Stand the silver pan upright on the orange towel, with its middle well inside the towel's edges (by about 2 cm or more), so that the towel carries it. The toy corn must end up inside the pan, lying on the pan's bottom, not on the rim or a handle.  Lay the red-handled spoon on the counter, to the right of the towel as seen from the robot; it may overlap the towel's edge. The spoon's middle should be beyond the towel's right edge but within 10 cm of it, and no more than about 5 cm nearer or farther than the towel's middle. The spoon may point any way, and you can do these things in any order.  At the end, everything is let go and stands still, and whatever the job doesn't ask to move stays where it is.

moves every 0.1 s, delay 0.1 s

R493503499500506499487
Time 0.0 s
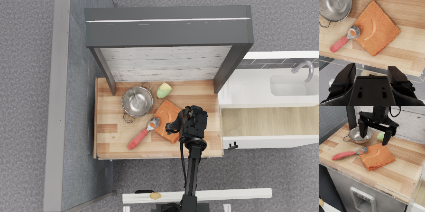C578 R513718279482598494403481485056

R484508497499511498487
R471514497500520495492
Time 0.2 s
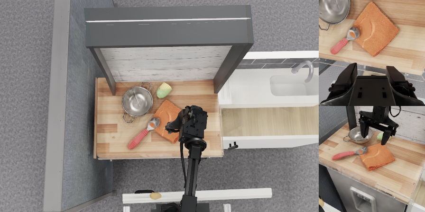C578 R512718280483598496402483495044

R460520495498527493500
R453524494498529492500
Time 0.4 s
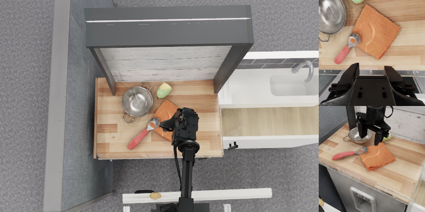C578 R505722280487599500403488519043

R451527494499530492500
R453526494498525493500
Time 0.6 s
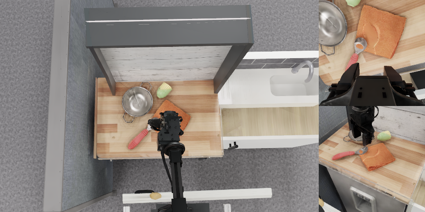C578 R496725281493600504411492545043

R456525494497522493500
R467520495498515495500
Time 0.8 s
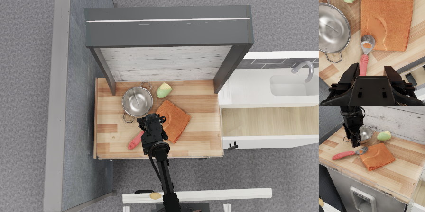C578 R489731280498600502422497562043

R477517495498508497500
R488510497499503498500
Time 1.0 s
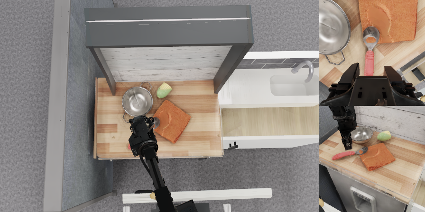C578 R485734279500600501427499568043

R494505498
R496503499
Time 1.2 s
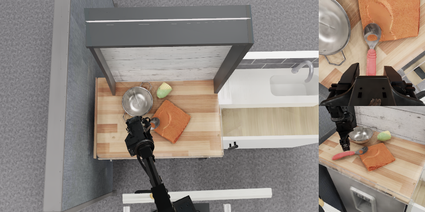C578 R484734279501600501426500568043

R497503499
R497503499
R497502499
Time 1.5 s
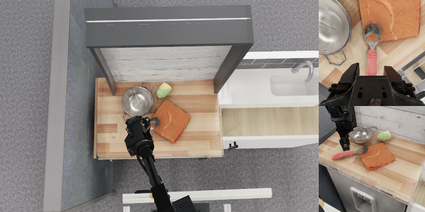C578 R484734279501600501426500568043

R497501499
R498501499
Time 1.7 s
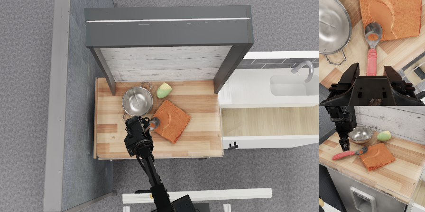C578 R483735279501600501426500567043

hold
hold
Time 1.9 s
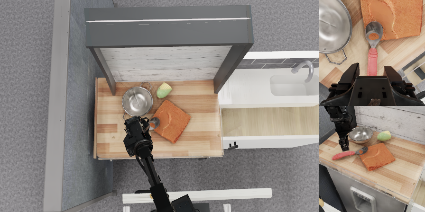C578 R483735279501600501426500567043

hold
R502509498
R503518497
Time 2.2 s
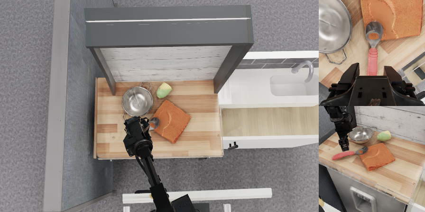C578 R482735280500600503426498567043

R503523496
R502524495
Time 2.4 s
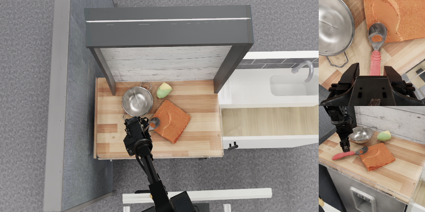C578 R483739280500600503426498567043

R502519496
R502514497
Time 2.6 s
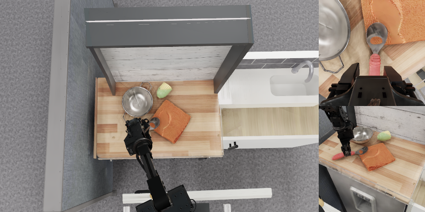C578 R483743280500600503426498567043

R501507497
R501503498
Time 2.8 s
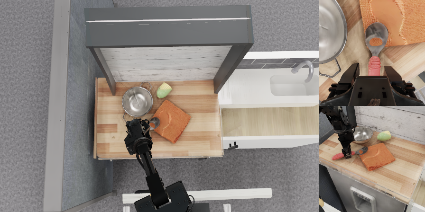C578 R483745279501600503426499567043

R501501498
hold
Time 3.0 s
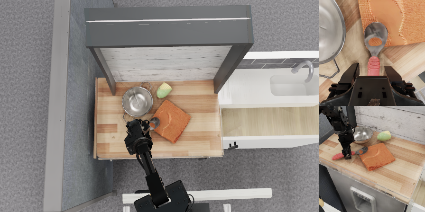C578 R483745279501600502426499567043

R501501498
R501501498
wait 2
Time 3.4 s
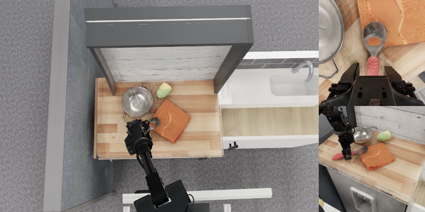C578 R483745279501600502426499567043

hold
R500500500500500500460
R500500500500500500460
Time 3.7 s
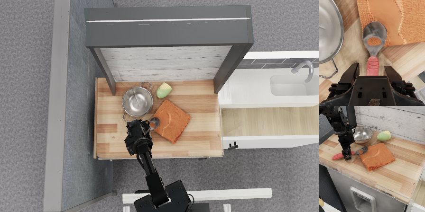C578 R483745279501600502426499567029

R500500500500500500472
R500500500500500500480
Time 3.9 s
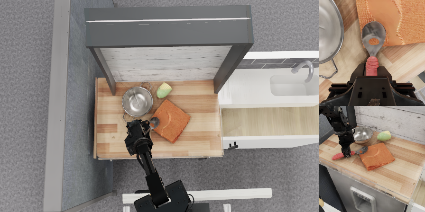C578 R483745279501600502426499567020

R500500500500500500480
R500500500500500500480
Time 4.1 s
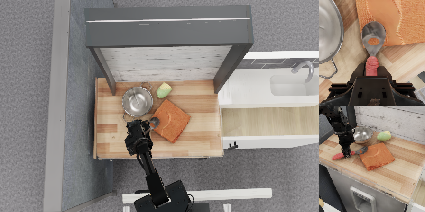C578 R483745279501600502426499567020

R503487503
R506475504
R529474509500496500490
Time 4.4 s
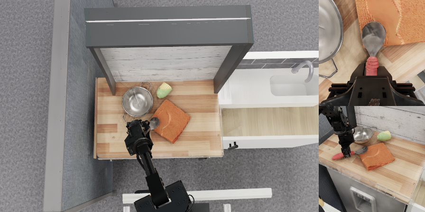C578 R483743278501600500426501567020

R550477513501492500490
R568487518501496500490
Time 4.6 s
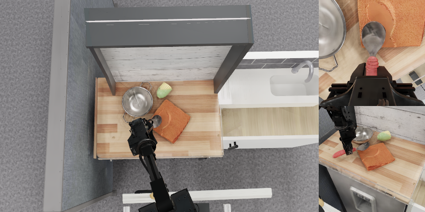C578 R492738280502600502419501558020

R574496520500496501490
R575504519499497501490
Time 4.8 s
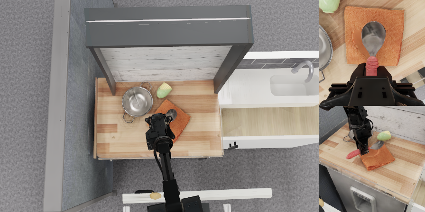C578 R506737284503600503414500551020

R574509518499498501490
R558515511499499501490
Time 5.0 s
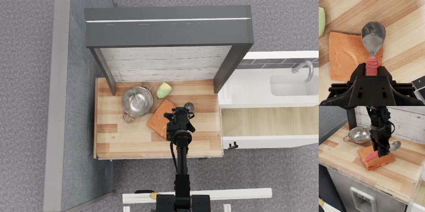C578 R519738288503600503412501547020

R544518508499500501490
R522517501
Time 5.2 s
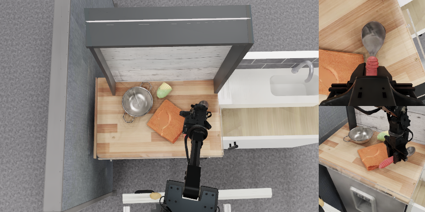C578 R528742288503600500411502545020

R509516499
R502509498
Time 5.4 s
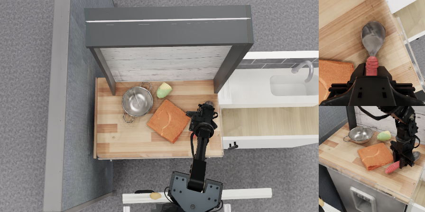C578 R530745289503600501411502546020

R501503500
hold
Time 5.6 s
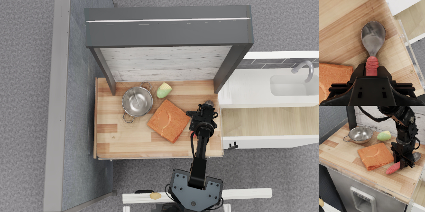C578 R530745290503600501411502546020

R502500500
hold
hold
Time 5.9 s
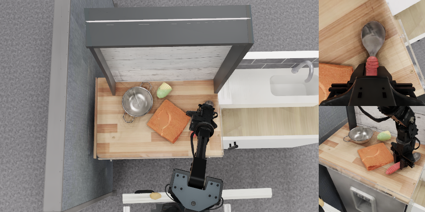C578 R530745290503600501411502546020

hold
hold
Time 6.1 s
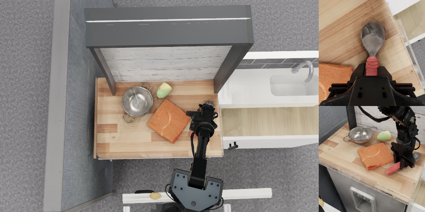C578 R530745289502600501411501546020

hold
hold
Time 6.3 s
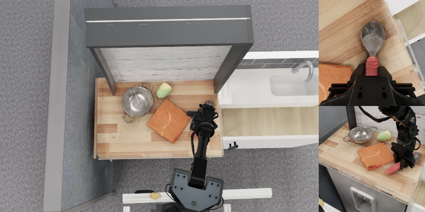C578 R530745289502600501412501547020

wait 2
R500500499500500500518
R500500499500500500519
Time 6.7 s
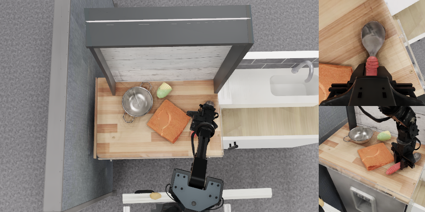C578 R530745289502600501412501547022

R501487502500500500515
R501476504
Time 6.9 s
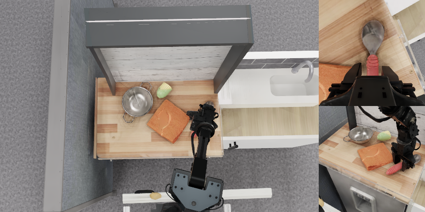C578 R530745289502600501412501547038

R495471504501499500500
R490469506503498501500
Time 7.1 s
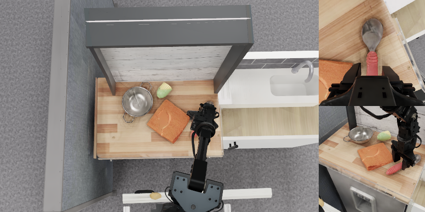C578 R530741289502600500412501547038

R471476510503496506500
R454482515505494510500
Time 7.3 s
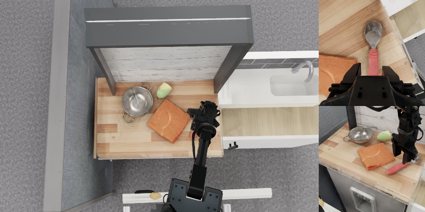C578 R528735291498600503412497548038

R440490518506490512500
R436496518506489512500
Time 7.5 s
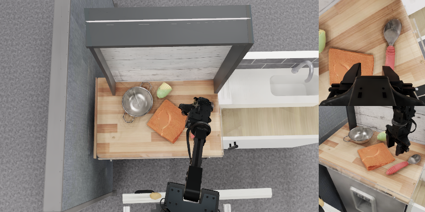C578 R517733295489599507411487543038

R439500516505489511500
R444502514504490510500
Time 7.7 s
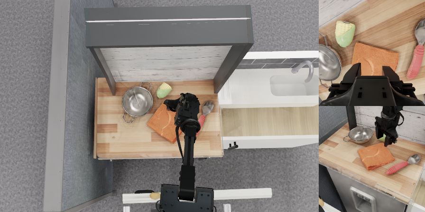C578 R505732298479597509410477536038

R459505511503493507500
R472505507502495504500
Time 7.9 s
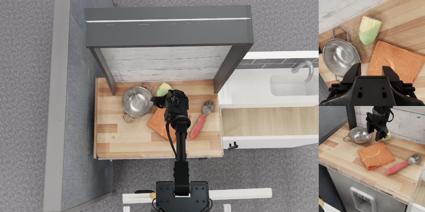C578 R497732300473596510410471532038

R486503504501497502500
R493501502
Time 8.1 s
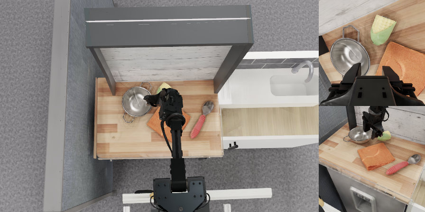C578 R495733301471595510410470530038

R496500501
R496500500
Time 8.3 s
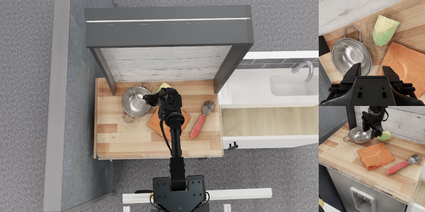C578 R494733301471595511410470530038

R497500499
R496499500
R497500500
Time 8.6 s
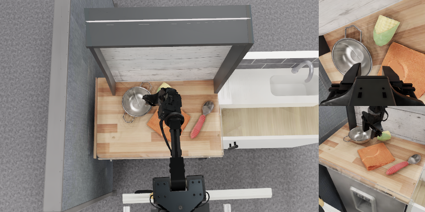C578 R494733301471595510410470530038

hold
hold
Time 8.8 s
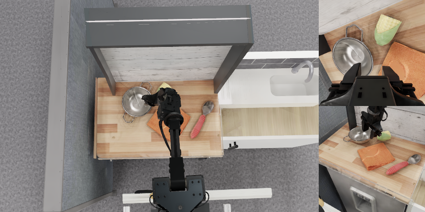C578 R494733301471595510409470529038

hold
hold
R497508500500500500490
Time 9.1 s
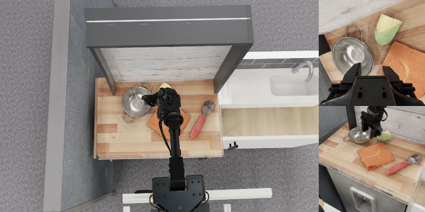C578 R494733301471595510409470529038

R496516500501500500490
R494522498499499500494
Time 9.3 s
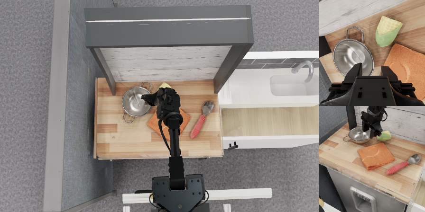C578 R493735303471595513409468528029

R494523499
R494519498
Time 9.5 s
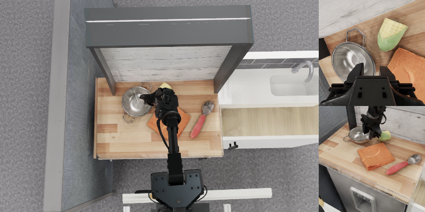C578 R491739303471595513409468528028

R496514496
R498508496
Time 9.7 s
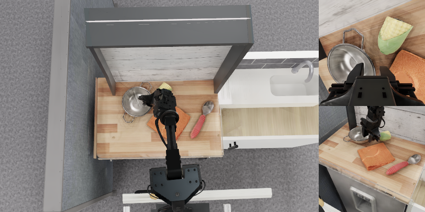C578 R491741303471595512409468528028

R500504498
R500502498
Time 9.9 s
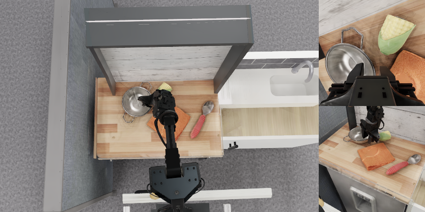C578 R490742303471595512409468528028

R500501498
R500502498
hold
R501501498
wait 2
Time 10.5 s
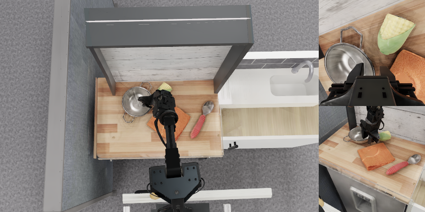C578 R490743302471595511409469528028

hold
hold
R500500500501501500472
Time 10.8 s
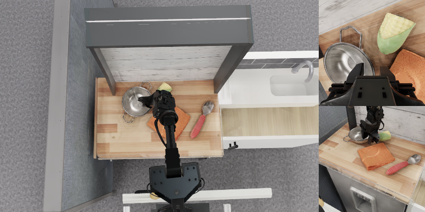C578 R490743302471595511409469528028

R500500500500501500472
R499500500500500500486
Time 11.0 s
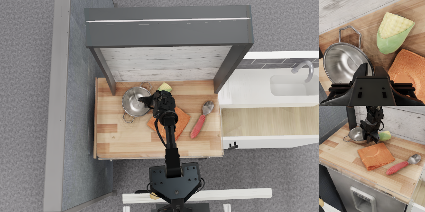C578 R490743302471595512410468529005

hold
hold
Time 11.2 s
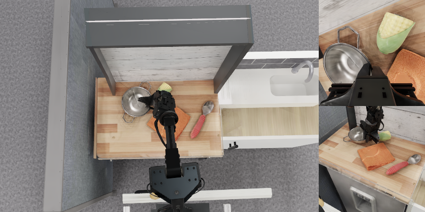C578 R490743302471595512410468529005

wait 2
R501486501
R503472502
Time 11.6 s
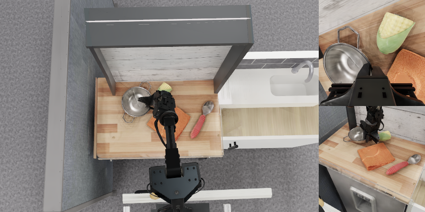C578 R490743302471595512410469529005

R520472488500505500496
R535473477502511500496
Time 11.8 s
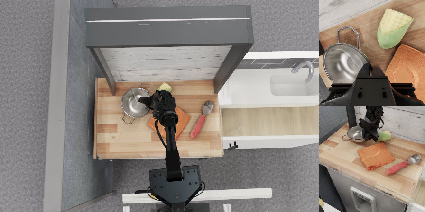C578 R491737301471595512409468528005

R549489467501515500496
R557501466501518499496
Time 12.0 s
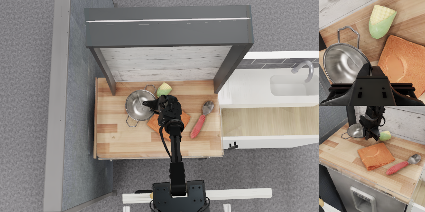C578 R499735293472595513412469536005

R548508471501516500496
R537511479501513500496
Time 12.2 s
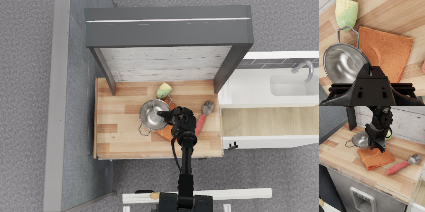C578 R507736288473595514415470543005

R521513489501508500496
R511513496501504500496
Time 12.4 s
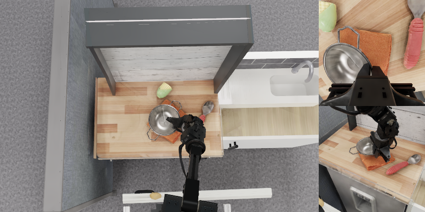C578 R513739284475595517418469548005

R504508499
R504504498
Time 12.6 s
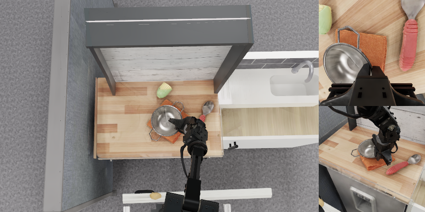C578 R513741284474595517418469548005

R503501500
R503500501
